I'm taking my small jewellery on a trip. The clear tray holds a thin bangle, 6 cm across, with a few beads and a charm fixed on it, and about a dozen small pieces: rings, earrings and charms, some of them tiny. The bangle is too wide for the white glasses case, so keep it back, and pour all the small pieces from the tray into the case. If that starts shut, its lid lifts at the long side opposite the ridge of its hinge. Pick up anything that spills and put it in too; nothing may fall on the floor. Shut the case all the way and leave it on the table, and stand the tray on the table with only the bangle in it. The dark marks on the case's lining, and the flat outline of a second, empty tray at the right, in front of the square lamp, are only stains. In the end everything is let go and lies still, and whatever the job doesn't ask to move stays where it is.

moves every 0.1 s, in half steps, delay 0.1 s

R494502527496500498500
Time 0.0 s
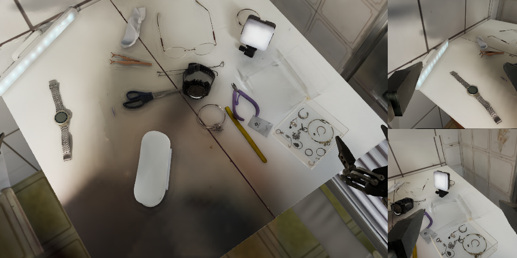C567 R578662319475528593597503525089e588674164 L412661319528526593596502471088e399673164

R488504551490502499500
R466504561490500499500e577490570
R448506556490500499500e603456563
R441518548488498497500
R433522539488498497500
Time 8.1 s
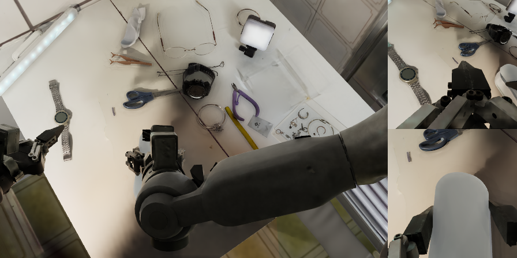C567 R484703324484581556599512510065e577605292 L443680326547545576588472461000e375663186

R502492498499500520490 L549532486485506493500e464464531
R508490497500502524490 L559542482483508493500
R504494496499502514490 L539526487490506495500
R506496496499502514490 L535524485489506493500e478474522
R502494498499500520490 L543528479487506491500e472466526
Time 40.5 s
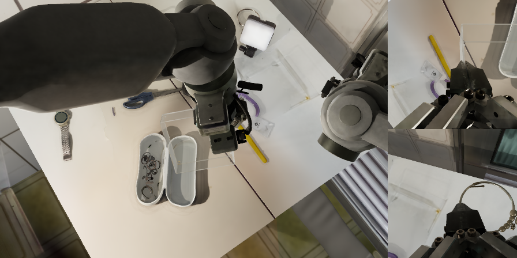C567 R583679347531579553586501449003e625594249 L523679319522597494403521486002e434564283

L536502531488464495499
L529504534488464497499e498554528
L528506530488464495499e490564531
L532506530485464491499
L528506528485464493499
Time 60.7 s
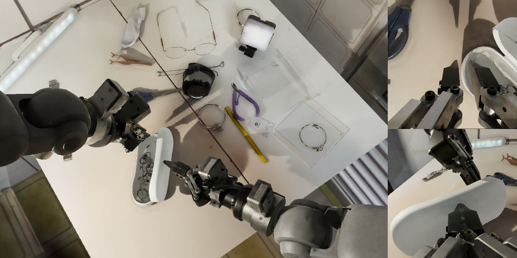C567 R488692313420534550553500585000e623618255 L479704331537588528565497424014e394577275

R488504501 L494494504
R486506501 L491496509
R488506503 L491496509
R488506503 L489498509
R488508503 L488500507
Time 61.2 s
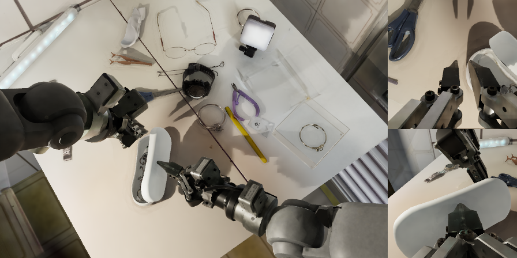C567 R485693313420534550553500585000e621620258 L478703333538588528564496424014e393577274

R490508501 L489500509
R490508501 L491500509
R488508503 L489500509
R490508503 L488500507
R490508503e494516504 L492500505
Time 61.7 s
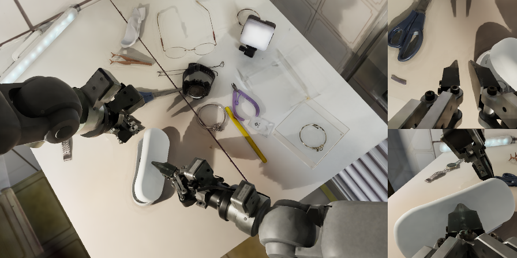C567 R482695313420534550553500585000e619621261 L476703335538588528564497424014e393577274

R490510503
R490508503
R492512503
R494514502 Le508490501
R496512502 Le510490501
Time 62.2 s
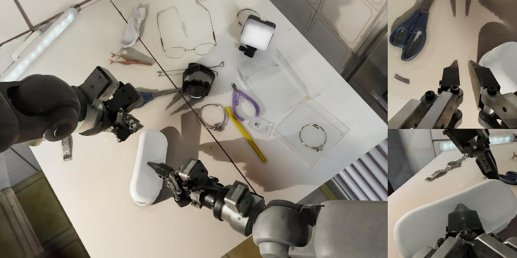C567 R480697313420534550553501585000e617624262 L476703336538588528565496424014e393577274

R498512500
R500514500
R500514500
R500516502
R500518500
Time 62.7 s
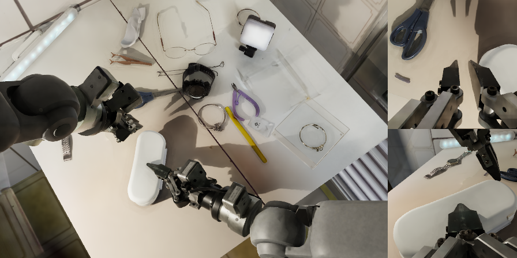C567 R479699314420534550553501585000e616625263 L476703336537588528565497424014e393576274

R502518500
R500500500500500500500
hold
hold
hold
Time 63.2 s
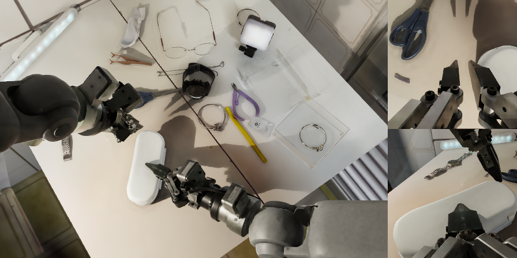C567 R479699314420533550553500585000e616626264 L476703336537588528565497424014e393575273

hold
R506482498500500500540 L498474498500500500540
R512460493500500500540 L494448494500500500540
R525434484500500502540 L489416491500500500540
R536422477502500502540 L487400485500500500540
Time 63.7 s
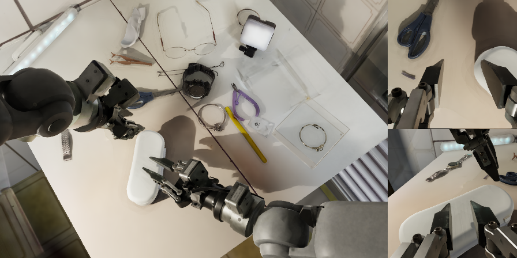C567 R481693312420533550553501585038e620622258 L474694334537589527565496424054e391571268

R542416477502500500540 L485388487502500498534
R540416475500500500539e551472404 L485390485502500498522
R529426484502502502525e538484419 L489412491502500500508
R518438495502502504512 L496434494e513452459
R506468498 L500468496e516464479
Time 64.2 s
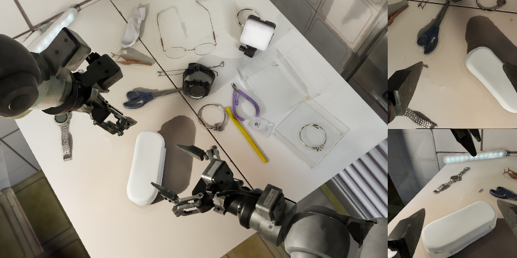C567 R490677307420533550553501585087e629616243 L471672332538589527565496424087e387561256

R502484504 L496490500
L498502498
hold
hold
hold
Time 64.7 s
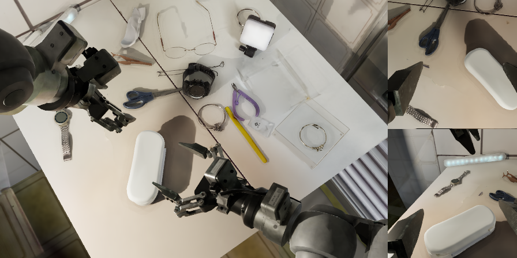C567 R490674307420533550553501585088e630615240 L471669332537588528565497424087e389557253

hold
hold
hold
hold
hold
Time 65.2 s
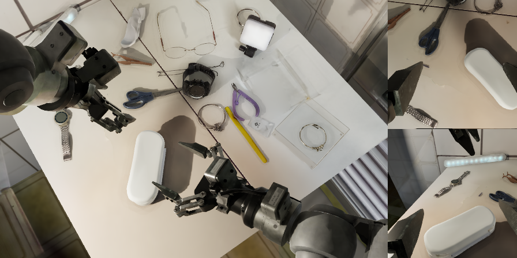C567 R490674307420533550553501585088e630615240 L471669332537589528565497424087e389557253

hold
hold
hold
hold
hold
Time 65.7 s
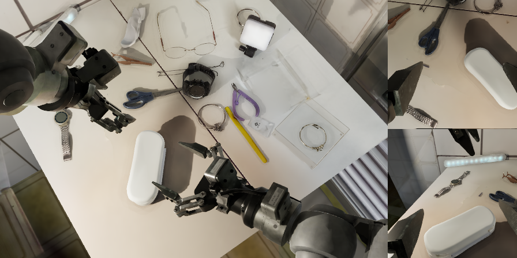C567 R490674307420533550553501585088e630615240 L471669332537589528565497424087e389557253

done
